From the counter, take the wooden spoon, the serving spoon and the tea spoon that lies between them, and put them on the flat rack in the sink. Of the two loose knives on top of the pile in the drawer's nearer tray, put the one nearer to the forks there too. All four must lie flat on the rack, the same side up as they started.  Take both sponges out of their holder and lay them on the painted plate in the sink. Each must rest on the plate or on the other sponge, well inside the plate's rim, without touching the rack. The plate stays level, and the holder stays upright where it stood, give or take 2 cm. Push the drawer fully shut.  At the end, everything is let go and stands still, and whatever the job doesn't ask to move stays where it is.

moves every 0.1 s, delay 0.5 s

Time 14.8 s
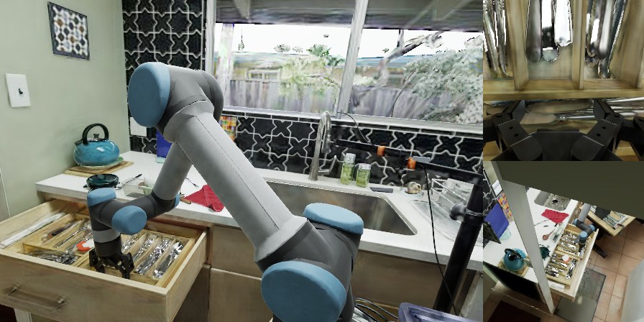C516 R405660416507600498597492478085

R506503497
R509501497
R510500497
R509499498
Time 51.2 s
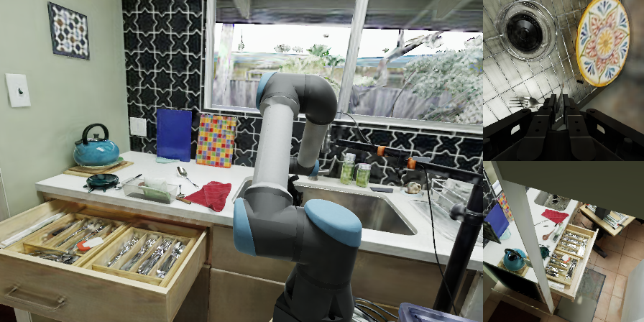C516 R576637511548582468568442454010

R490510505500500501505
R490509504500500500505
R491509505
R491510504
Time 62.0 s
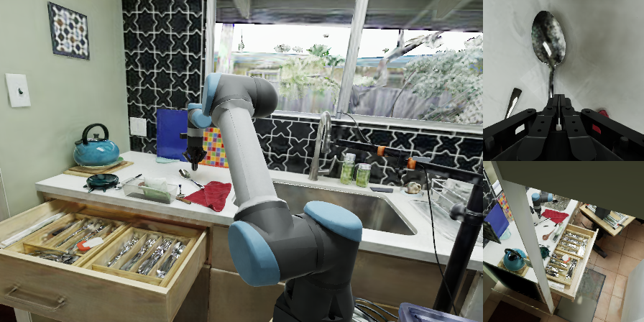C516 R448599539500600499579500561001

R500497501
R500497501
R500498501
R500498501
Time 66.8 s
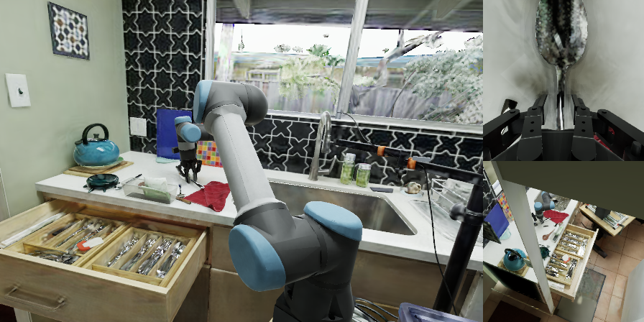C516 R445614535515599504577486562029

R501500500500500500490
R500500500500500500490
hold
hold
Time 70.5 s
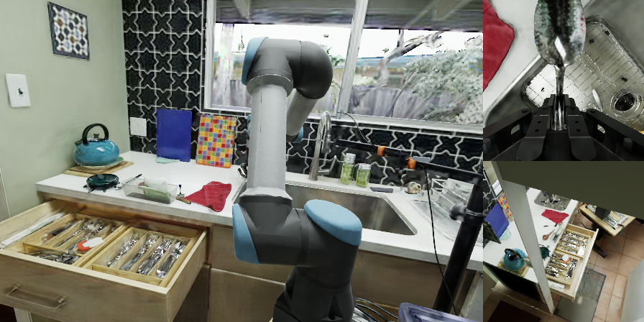C516 R523606522502600499585499553010

hold
R502514503
R505548509
R509593511
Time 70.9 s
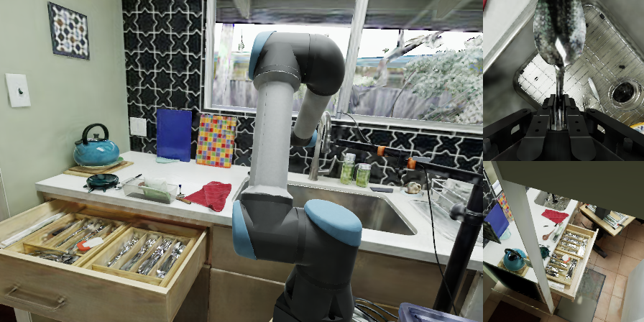C516 R532607517500600500585500552010

R511627506
R511636494
R509621485
R506584483
R503541489
R501513494
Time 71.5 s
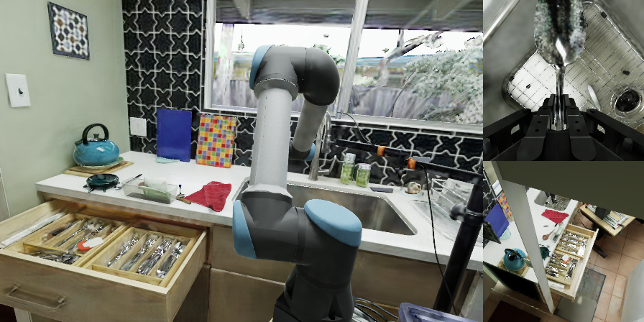C516 R533627520500600501585500552010

R500504497
R500504497
R500504498
R500504498
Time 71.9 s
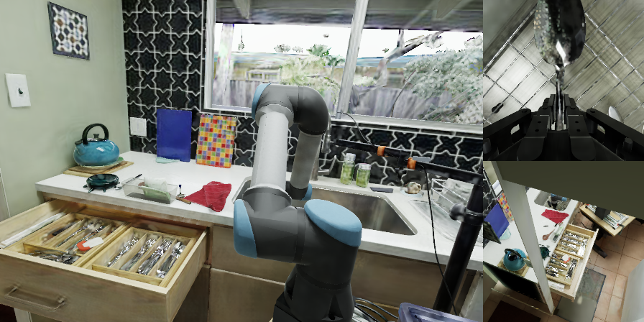C516 R536666517500600500585500552010

R500503498
hold
hold
hold
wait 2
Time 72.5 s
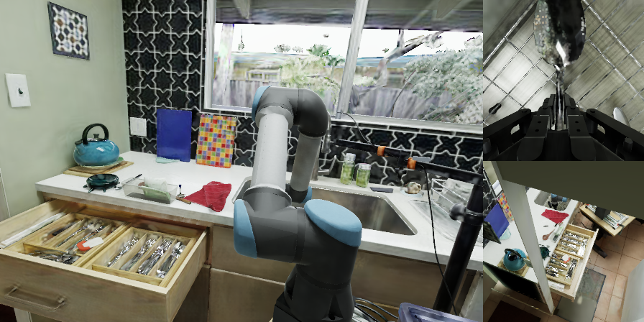C516 R536667516500600500585500552010

R500503500
R500506500
R500506500
R500504501
R501501501500500500516
R501500501500500500516
R500500501500500500516
R500500501500500500507
hold
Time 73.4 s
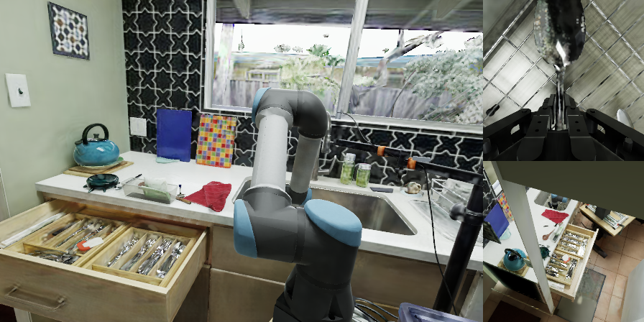C516 R536669516500600500585500552010

hold
hold
hold
hold
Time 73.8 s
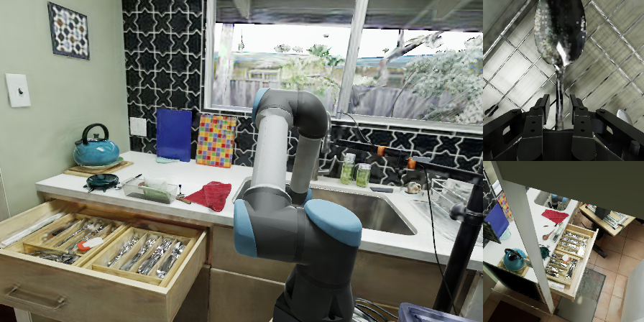C516 R537669516500600500585500552026

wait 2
R499487500
R499474500
R500454500500501500500
R500444500501502500500
R499437500501503500500
R499436500500504500500
R491438496500504500500
R484439494500504500500
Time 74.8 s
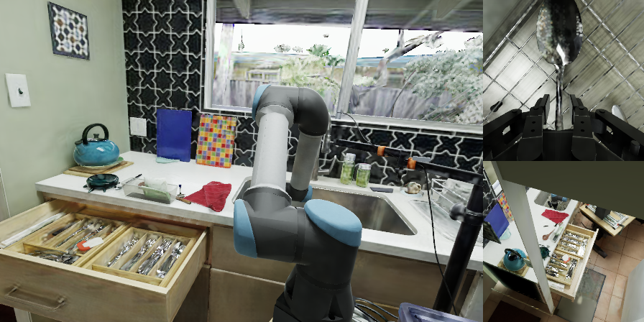C516 R537664516500600499585500552026

R472445490501504500500
R465449487500505500500
R457455484500505500500
R454459482500504500500
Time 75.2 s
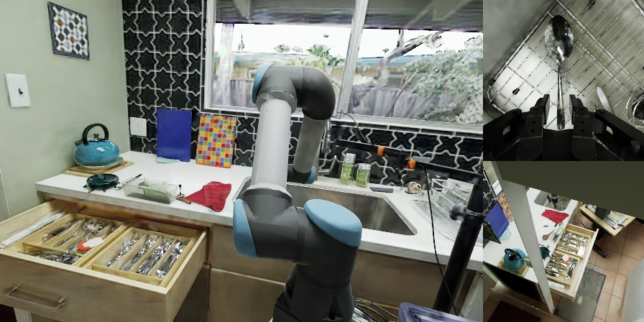C516 R536639516500600499588500548026

R452462482500504500500
R451463481500504500500
R451463481500504500500
R452463481501504500500
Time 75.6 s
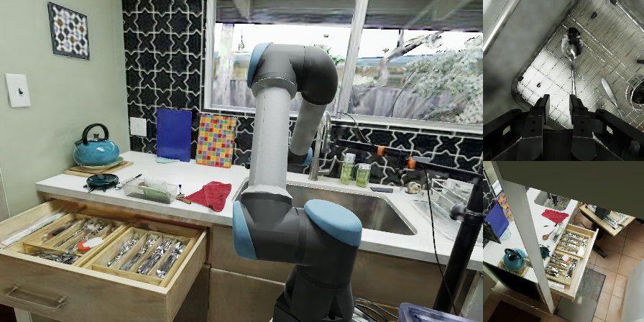C516 R524621512500600500590500543026

R460468485501503500500
R467474488
R482485494
R492492497
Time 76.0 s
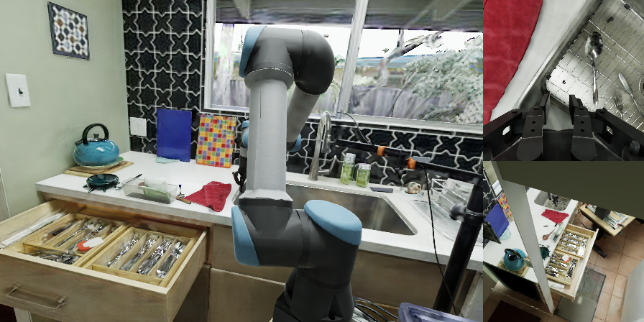C516 R509610506500600499592500538026

R499496499
R499497499
R500498500
hold
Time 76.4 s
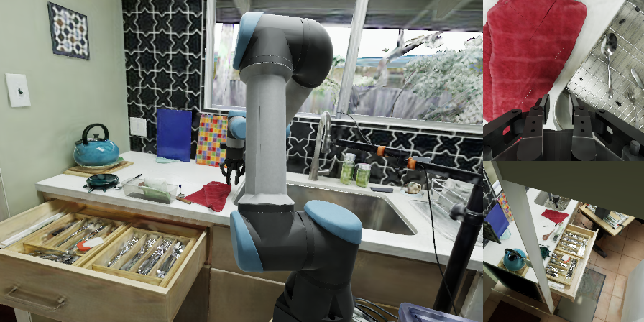C516 R495599501500600500594500535026

hold
R489500504500502500500
R460501513500504500500
R421504521500506500500
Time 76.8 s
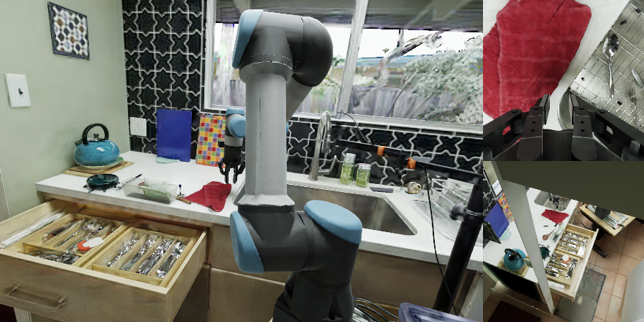C516 R494599501500600500594500535026

R389509521499507500500
R376513513499508500500
R387515502499507499500
R421514496499505499500
R464510495
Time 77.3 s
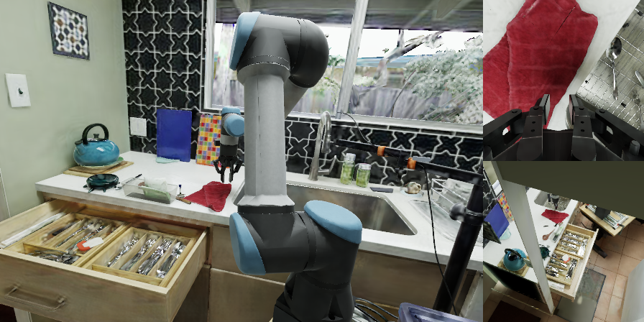C516 R486598504500600501595500532026

R491506498
R500504499
R500503500
R500504500
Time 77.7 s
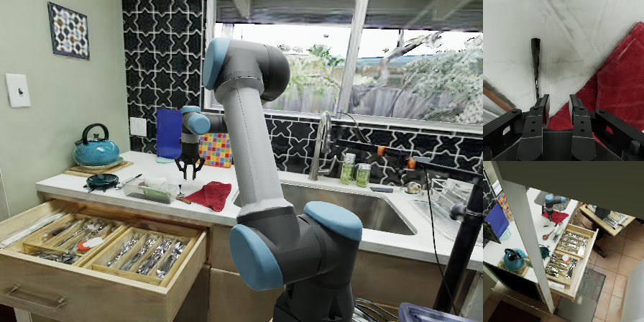C516 R441601507500600500597500523026

R500504500
R500503500
hold
hold
hold
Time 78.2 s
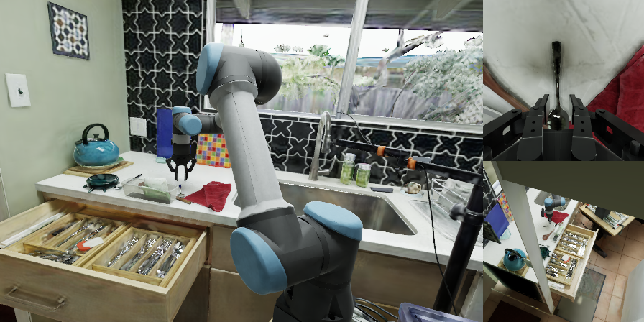C516 R439602507500600500597500523026

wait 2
R499513499500499500500
R498536497500498500500
R498545496501497500500
R498529497
R499509499
hold
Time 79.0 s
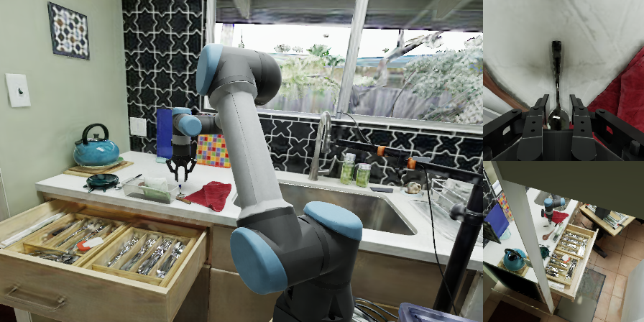C516 R439604507500600499597500523026

hold
hold
R499500500500500501474
R499500500500500500474
